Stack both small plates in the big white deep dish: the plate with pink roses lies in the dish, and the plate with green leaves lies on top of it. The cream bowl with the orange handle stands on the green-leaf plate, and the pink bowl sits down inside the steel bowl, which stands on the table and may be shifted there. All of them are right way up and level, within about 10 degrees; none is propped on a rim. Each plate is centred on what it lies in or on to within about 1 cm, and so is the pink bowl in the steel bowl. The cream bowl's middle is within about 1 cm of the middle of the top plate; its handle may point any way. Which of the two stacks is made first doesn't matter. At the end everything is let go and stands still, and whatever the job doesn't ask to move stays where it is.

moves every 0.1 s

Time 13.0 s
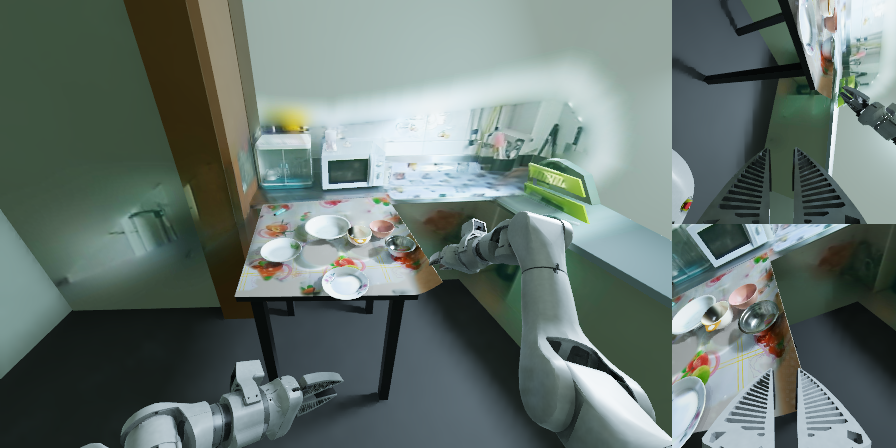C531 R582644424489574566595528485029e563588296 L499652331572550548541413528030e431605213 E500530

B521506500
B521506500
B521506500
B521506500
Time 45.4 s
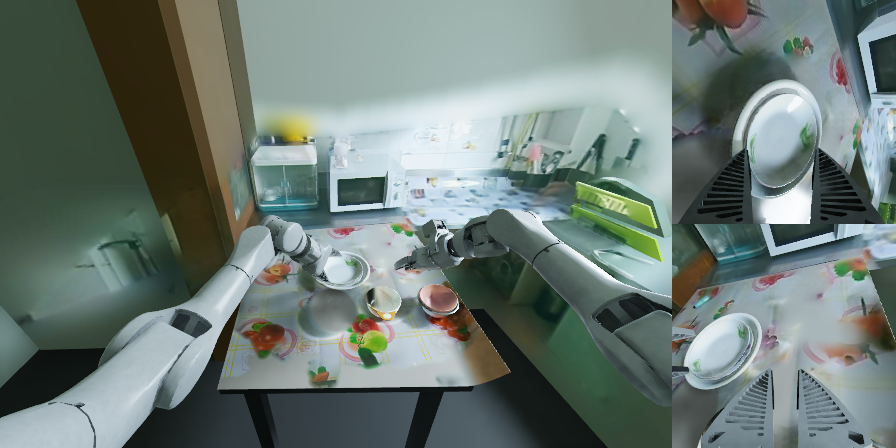C530 R553643429468575558595523522033e588579298 L496644429535577553543436564085e432574305 E500530

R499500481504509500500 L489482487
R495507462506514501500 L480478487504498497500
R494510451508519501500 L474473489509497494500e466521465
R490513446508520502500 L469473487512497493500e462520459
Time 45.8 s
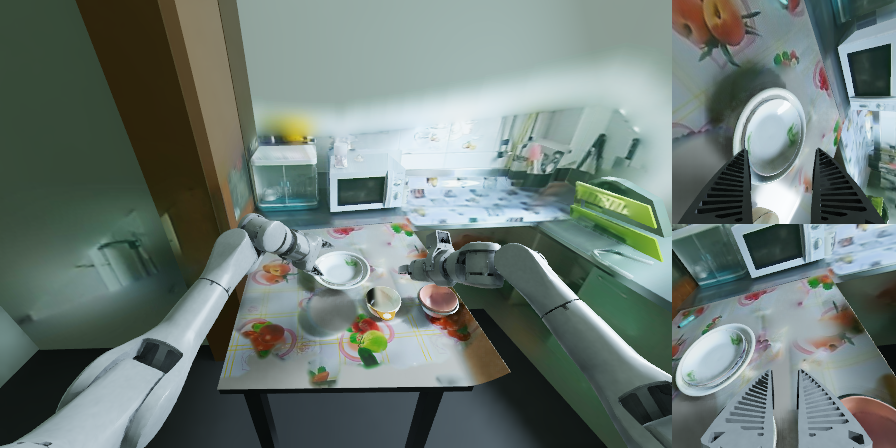C530 R553641417484567572598520502033e586595278 L489632425539569561537428558086e424581296 E500530

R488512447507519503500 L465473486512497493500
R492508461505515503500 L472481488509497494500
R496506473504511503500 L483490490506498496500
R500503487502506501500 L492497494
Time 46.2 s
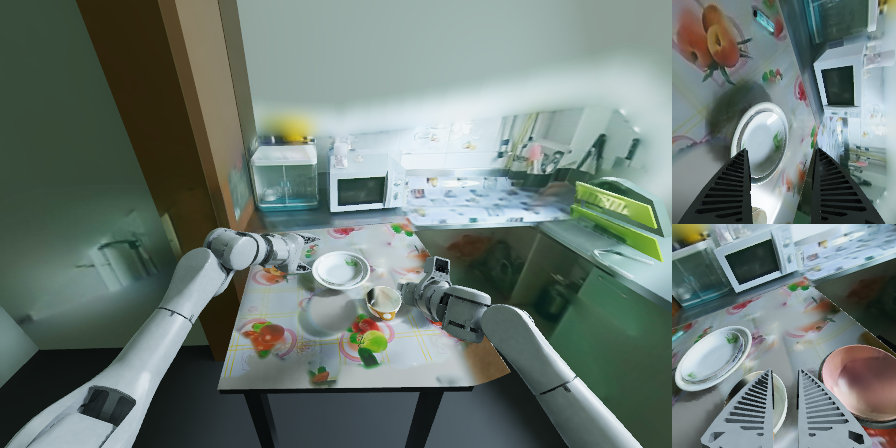C530 R551643404497561579596523486033e579604258 L480625422542558570530419550086e415586284 E500530

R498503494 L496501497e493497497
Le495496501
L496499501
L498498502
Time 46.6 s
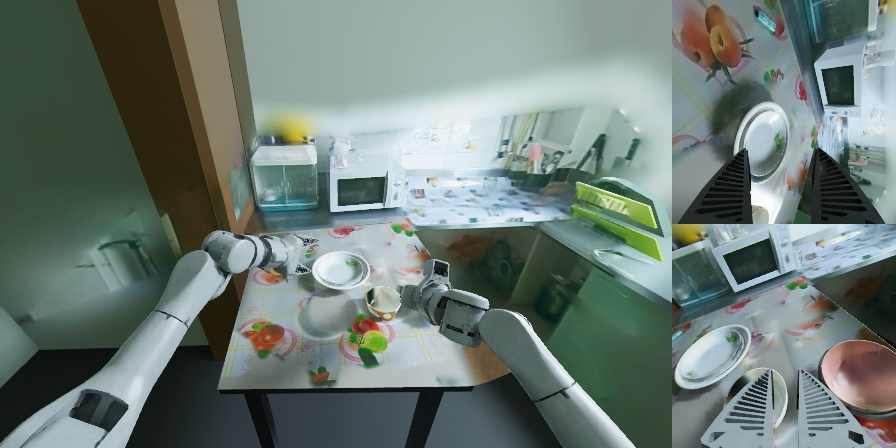C530 R551644403498562579596523485033e579605257 L480625421542558570530419550086e413586283 E500530

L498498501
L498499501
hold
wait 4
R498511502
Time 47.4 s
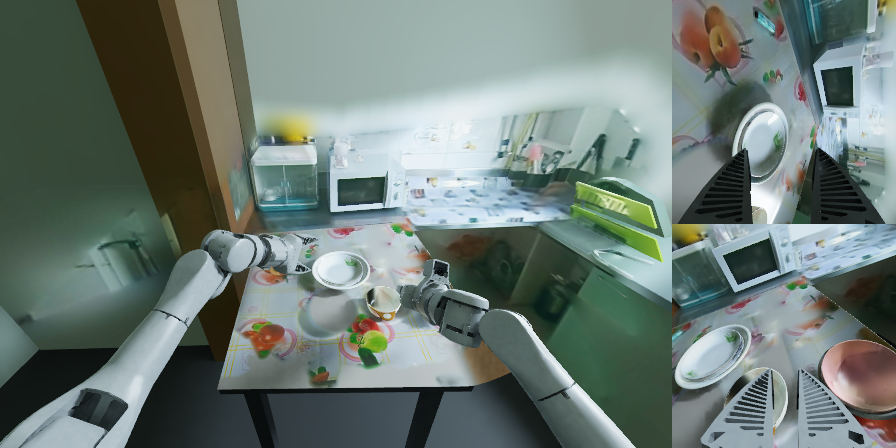C530 R551644403498561579596523485033e578605256 L480624421542558570529418550086e413586283 E500530

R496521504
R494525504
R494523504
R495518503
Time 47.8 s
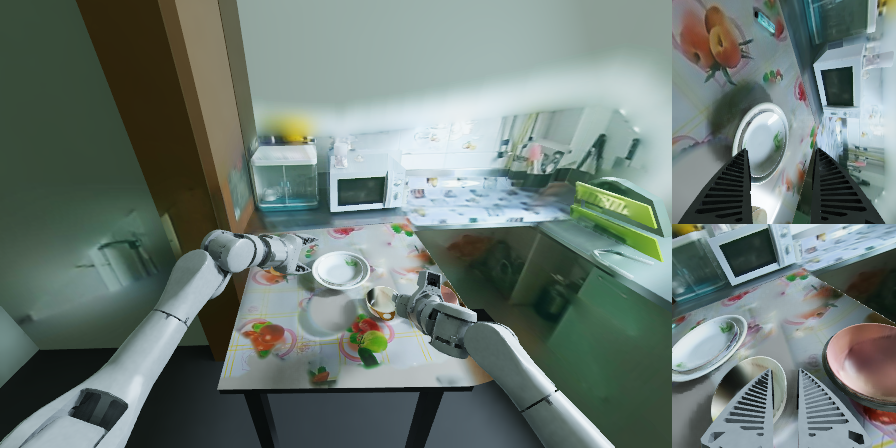C530 R549654404498562579596523485033e577605256 L480625421542558570529418550086e413586283 E500530

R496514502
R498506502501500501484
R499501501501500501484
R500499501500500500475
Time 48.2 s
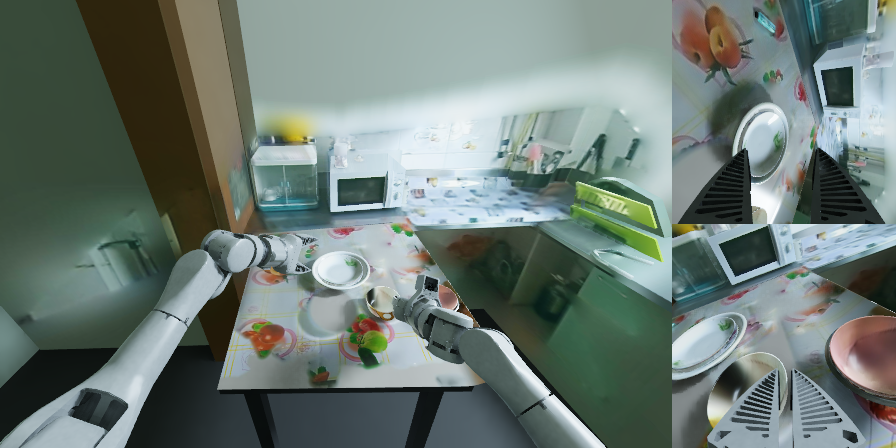C530 R548656404498561579596524485010e576606255 L480625421542558570529418550086e413586283 E500530

R500500500500499500484
R500500500500499500495
R500499501500500500495
R500499501500500500495
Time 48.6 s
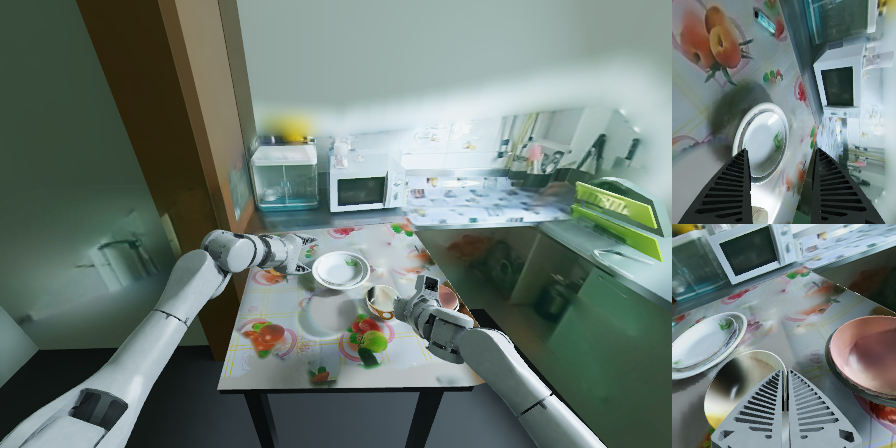C530 R548656404497561579596524485005e576606256 L480625421542558570529418550086e413586283 E500530

hold
R499489501
R499479502
R494465511500499500495
R488456518500498500495
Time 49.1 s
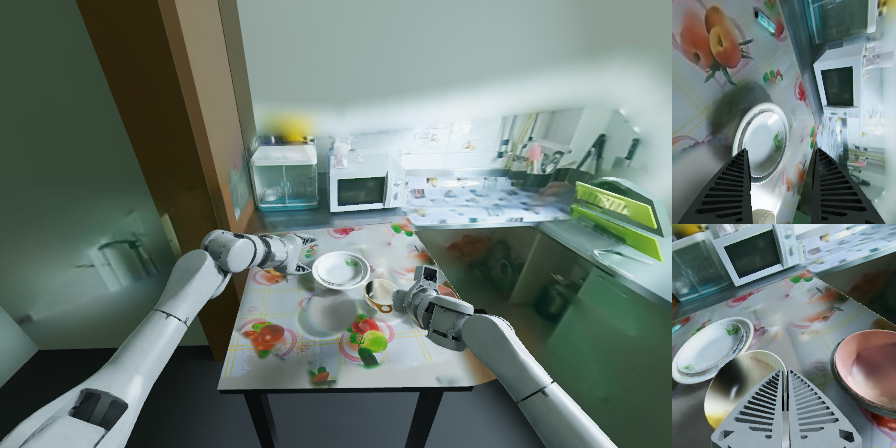C530 R546648406497562578596523486005e575605260 L480625421542558570529418550086e413586283 E500530

R477460533501497501495
R469471544501496501495
R461485548501496501495e468485547
R460489551501496501495e466481546
